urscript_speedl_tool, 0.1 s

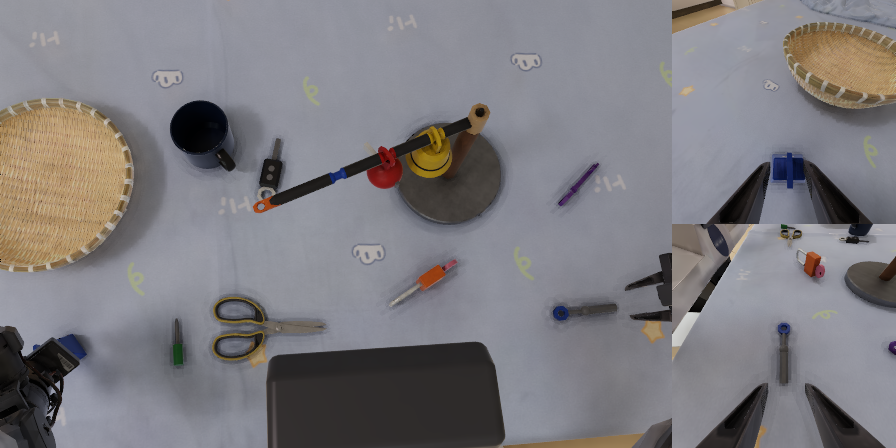R 445 949 110, -49 87 -5, -11 -1 99, 37. L -414 906 28, -32 86 39, 78 0 63, 32. Camera 1002, 0 97 23, 100 0 0

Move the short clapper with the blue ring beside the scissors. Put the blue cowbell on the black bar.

speedl(in_tool([-0.007, -0.007, 0.058, 0.00, 0.00, 0.00]), a=5) # right
rq_move(158) # right
speedl(in_tool([-0.007, -0.001, 0.027, 0.00, 0.00, 0.00]), a=5) # left
rq_move(168) # left
